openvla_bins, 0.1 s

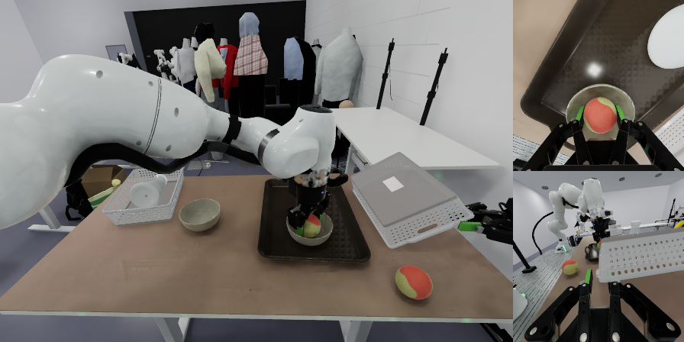R 506 124 550, -99 -1 14, 13 -44 89, 34. L 151 161 642, 8 85 53, 81 -36 46, 66. Camera 496, -5 -88 -48

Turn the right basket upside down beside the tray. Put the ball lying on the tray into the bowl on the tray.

133 135 132 128 128 126 98 128 128 128 128 128 128 75
